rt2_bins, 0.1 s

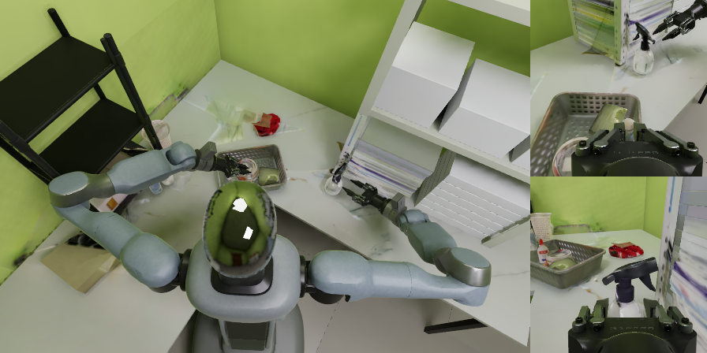R 459 -384 123, 66 67 -34, 71 -70 0, 49. L 472 29 171, 21 -76 -61, -96 -27 0, 13. Camera -179 -41 1287, 49 0 -87, 5 -100 2

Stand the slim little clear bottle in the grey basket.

0 128 128 128 128 128 128 136 131 125 127 128 128 128 255
